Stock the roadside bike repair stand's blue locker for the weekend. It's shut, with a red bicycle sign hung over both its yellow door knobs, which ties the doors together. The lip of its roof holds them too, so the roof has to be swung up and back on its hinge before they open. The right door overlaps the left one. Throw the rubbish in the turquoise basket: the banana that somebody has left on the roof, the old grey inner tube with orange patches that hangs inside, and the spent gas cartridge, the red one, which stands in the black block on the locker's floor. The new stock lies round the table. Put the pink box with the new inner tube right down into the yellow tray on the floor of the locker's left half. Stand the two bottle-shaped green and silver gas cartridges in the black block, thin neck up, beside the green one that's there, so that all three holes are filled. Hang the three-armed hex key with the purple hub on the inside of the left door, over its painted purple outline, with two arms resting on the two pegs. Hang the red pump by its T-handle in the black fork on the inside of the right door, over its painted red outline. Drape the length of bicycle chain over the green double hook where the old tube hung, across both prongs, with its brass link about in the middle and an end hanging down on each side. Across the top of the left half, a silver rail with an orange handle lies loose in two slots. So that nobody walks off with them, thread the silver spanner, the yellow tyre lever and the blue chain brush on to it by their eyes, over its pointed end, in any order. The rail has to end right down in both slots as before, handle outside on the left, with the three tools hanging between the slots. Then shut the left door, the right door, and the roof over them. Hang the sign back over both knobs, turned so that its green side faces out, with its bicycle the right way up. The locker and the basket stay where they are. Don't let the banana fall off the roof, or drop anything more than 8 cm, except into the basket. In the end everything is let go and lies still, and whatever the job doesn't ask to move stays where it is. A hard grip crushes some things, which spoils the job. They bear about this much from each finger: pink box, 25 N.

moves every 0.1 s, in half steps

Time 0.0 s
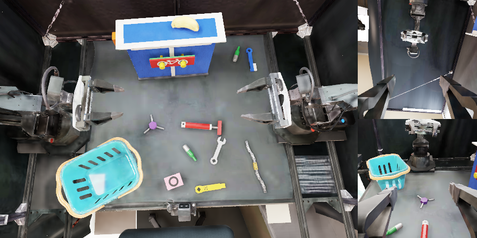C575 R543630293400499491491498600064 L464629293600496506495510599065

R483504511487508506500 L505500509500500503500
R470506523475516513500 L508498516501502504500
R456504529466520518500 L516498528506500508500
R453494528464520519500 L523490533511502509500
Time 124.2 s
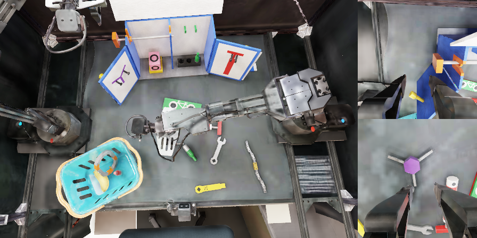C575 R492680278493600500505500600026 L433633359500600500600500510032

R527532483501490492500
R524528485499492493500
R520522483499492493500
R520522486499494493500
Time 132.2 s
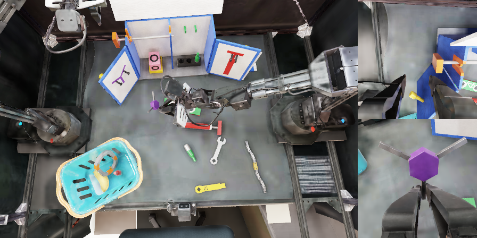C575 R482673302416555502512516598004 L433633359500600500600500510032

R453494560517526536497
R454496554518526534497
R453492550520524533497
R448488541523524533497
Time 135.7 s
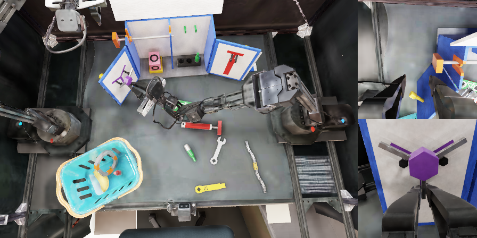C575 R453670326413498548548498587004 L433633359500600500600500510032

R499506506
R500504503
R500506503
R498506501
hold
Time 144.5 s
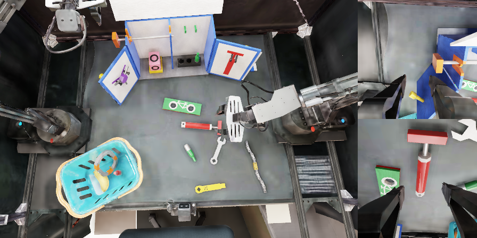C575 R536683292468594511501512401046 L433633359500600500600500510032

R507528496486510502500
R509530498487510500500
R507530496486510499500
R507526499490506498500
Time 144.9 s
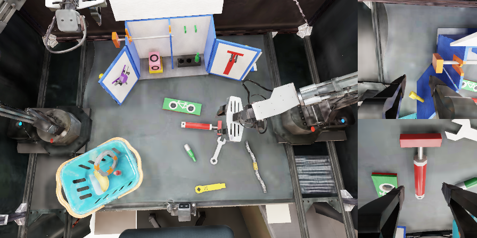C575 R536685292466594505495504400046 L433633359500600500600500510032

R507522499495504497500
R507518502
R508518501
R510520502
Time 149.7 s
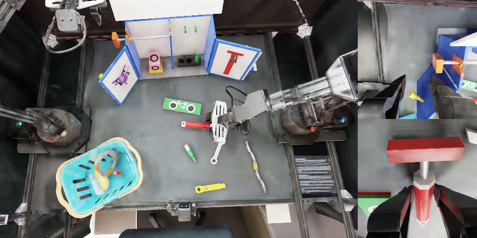C575 R528700293468595504493502400022 L433633359500600500600500510032

R499440498
R493432498
R493440501508490491490
R494448499515482480490
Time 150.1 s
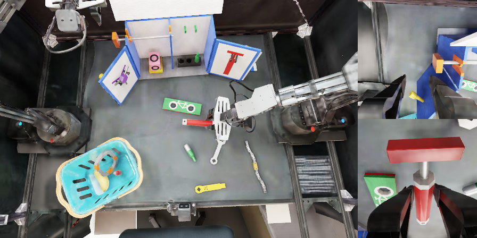C575 R528691293470595505495504400022 L433633359500600500600500510032

R497454503521476472490
R499456506523474471490
R502460509523474471490
R504464515523476468490
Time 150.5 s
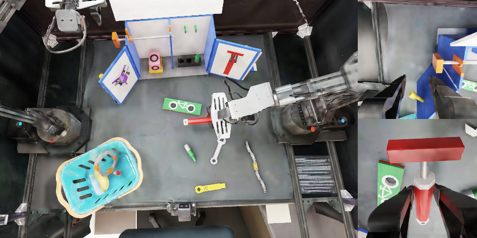C575 R530683296488598515513517402022 L433633359500600500600500510032

R505466519523474468490
R508468522523474468490
R509472524524474470490
R509474526524474470490
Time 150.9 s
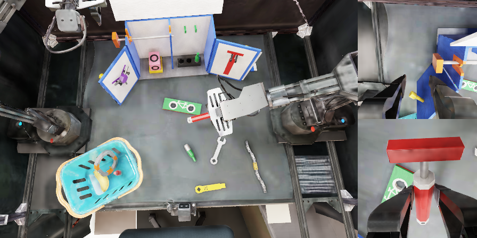C575 R532677300504596528532525409022 L433633359500600500600500510032

R510474528523474468490
R511476532523476468490
R511478532526476468490
R510478534524474470490
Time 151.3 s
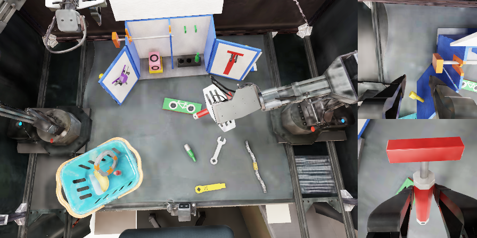C575 R536673306518589541550528418022 L433633359500600500600500510032

R510480534526474468490
R508482535524474470490
R511484535526474468490
R512486537526474468490
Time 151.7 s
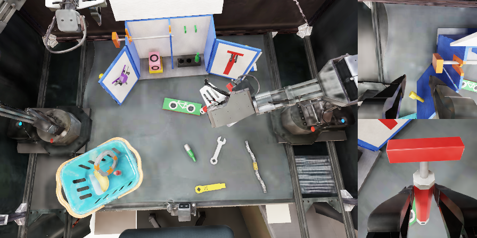C575 R539670313526578556567527431022 L433633359500600500600500510032

R511486538526474468490
R511488538526474468490
R515492540526474465490
R516492538526474465490
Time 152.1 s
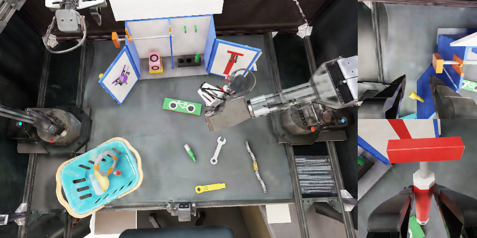C575 R541668320530565570581521445022 L433633359500600500600500510032

R515494540526474465490
R513494541526472465490
R513494541526472465490
R513494541527474467490
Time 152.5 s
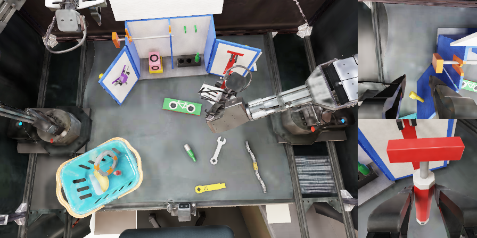C575 R543667327530549582592510461022 L433633359500600500600500510032

R512496539527474467490
R511496541524474467490
R505498527518482477490
R505500525511490488490
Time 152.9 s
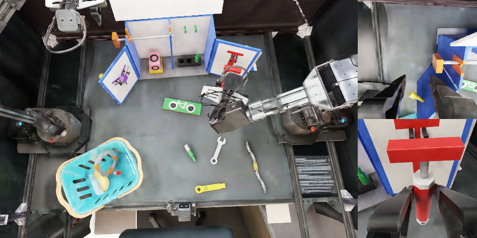C575 R545666333526535590596499473022 L433633359500600500600500510032

R505500525506496495490
R505500527
R506498526
R506496523
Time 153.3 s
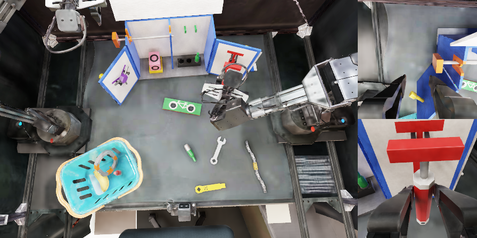C575 R546667336525534591596498474022 L433633359500600500600500510032

R505494522
R505494522
R504496520
R503494513
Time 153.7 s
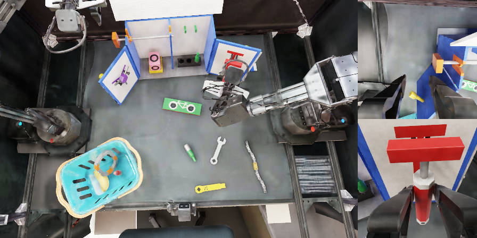C575 R547667339525533591596498474022 L433633359500600500600500510032

R501494507
R499494506
R499494506
R501496504
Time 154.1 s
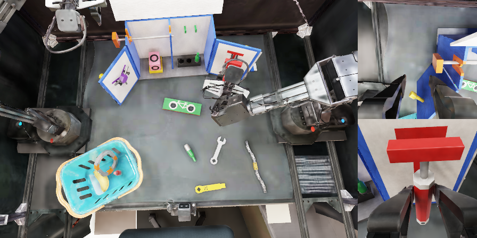C575 R547667339525533591597498474022 L433633359500600500600500510032

R503496503
R501496502
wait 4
R501500504
R502500509500498500490
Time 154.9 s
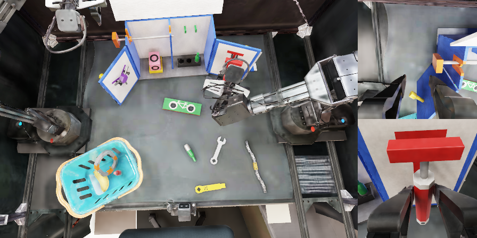C575 R547666340525532591597498474022 L433633359500600500600500510032

R503498513
R503498513500496500490
R502500509
hold
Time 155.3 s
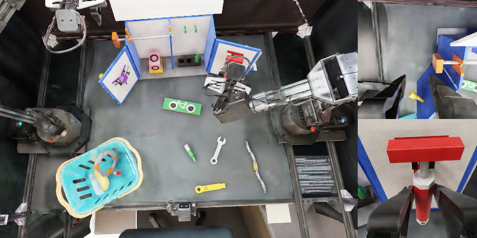C575 R548666342524532592597498475022 L433633359500600500600500510032

hold
hold
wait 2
R501502504
R503502510
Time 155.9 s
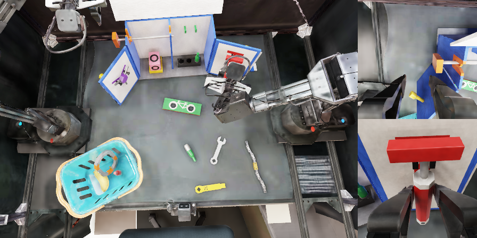C575 R548666342523532592597498476022 L433633359500600500600500510032

R503500510
R503500513
R504500515
R503500513
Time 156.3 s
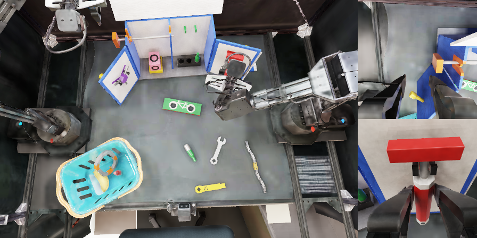C575 R548666344523532592597498476022 L433633359500600500600500510032

R503500513
R504500515
R505500512
R504498507
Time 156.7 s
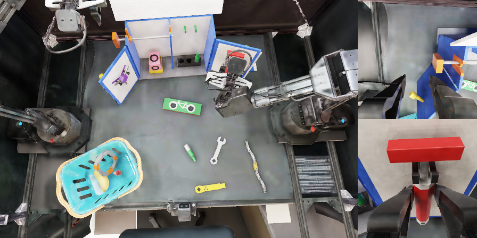C575 R549666347523532592597498476022 L433633359500600500600500510032

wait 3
R498506501
R500512500
R500514500
R500518500
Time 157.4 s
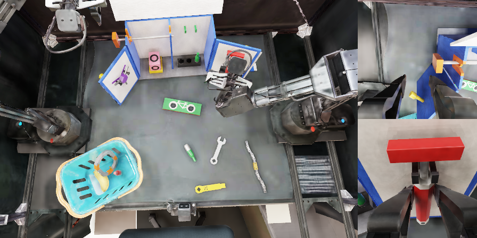C575 R549666347523533592597499476022 L433633359500600500600500510032

R500522500
R500518500
R500512500
R500508500
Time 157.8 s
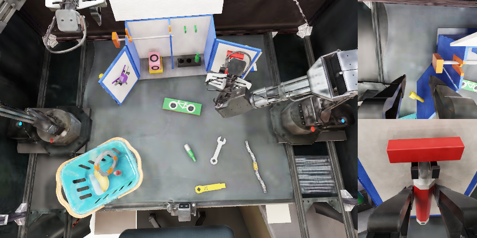C575 R549668347523533592597498476022 L433633359500600500600500510032

R500506500
R500508500
R500508500
R499504498
hold
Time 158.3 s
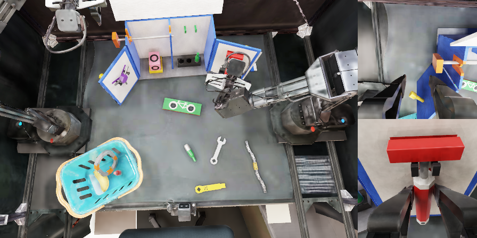C575 R549669347523532592597498476022 L433633359500600500600500510032

hold
hold
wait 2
R500500500502500499514
R500500500500500500512
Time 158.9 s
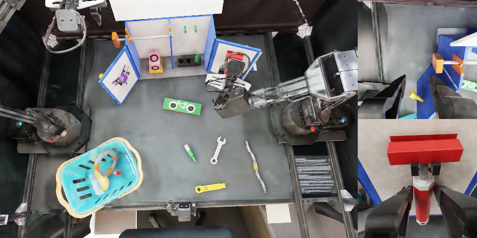C575 R549669347523532592597498476029 L433633359500600500600500510032

R499500498500500500508
hold
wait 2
R493492480
R485484457
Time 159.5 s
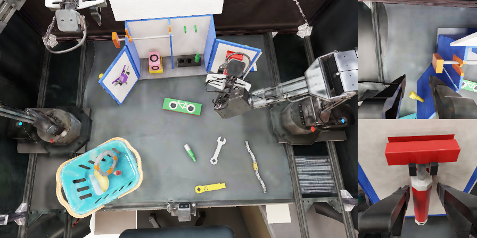C575 R549668346525532592597498475033 L433633359500600500600500510032

R480480441
R477478435
R480486439497506513500
R481494440496518524500
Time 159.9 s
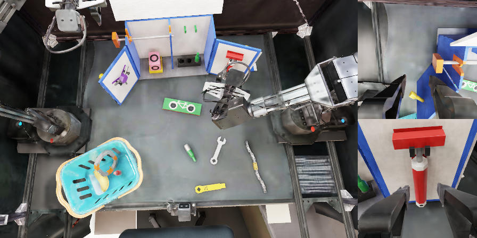C575 R546665336526533591596502472033 L433633359500600500600500510032

R483502442496524532500
R483504442494526534500
R484508440494526534500
R484510440493526532500
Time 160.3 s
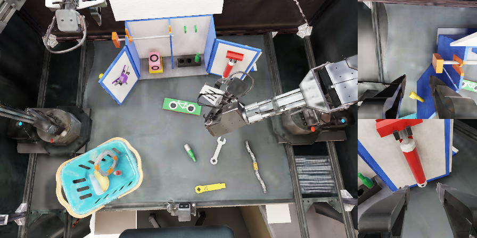C575 R544666326533541585587521456033 L433633359500600500600500510032

R483510439494526534500
R481508440494526534500
R481510440493526532500
R483510439493526532500
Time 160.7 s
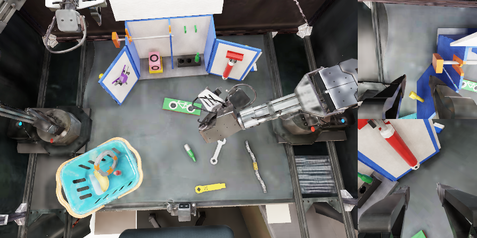C575 R542668317538551577572536440033 L433633359500600500600500510032

R483510439493524532500
R483510439494524534500
R483510439494526534500
R483510439493526532500
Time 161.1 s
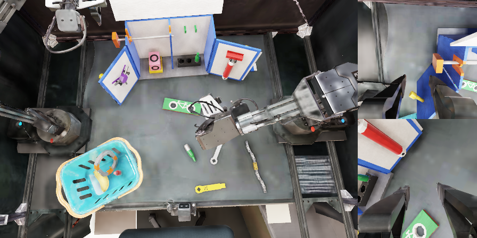C575 R540670308539561569551548429033 L433633359500600500600500510032

R483510439493524532500
R483512439491524533500
R482512437491524533500
R482512437493524535500
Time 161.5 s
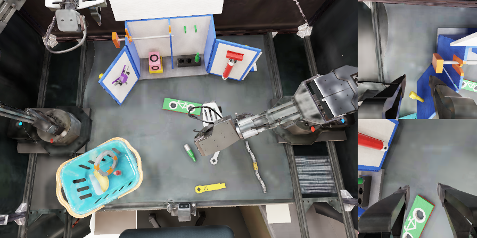C575 R537673299537570561527555421033 L433633359500600500600500510032

R480512436493524535500
R480510436491524533500
R482510437491524533500
R480510436491522533500
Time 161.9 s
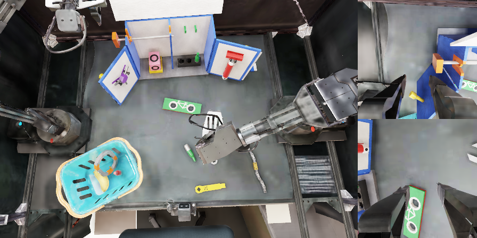C575 R535675289532578553500556417033 L433633359500600500600500510032

R480512436491522533500
R482510434491522536500
R480510436491524536500
R482510434491524536500
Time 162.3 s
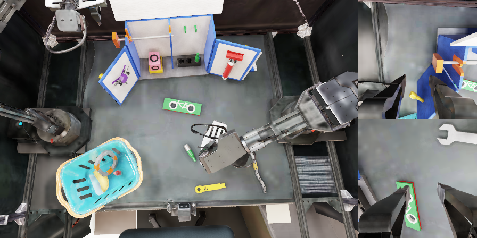C575 R532678281524585548478553418033 L433633359500600500600500510033

R482508437493524535500
R484510438491522533500
R483510436491522533500
R482512437491522533500
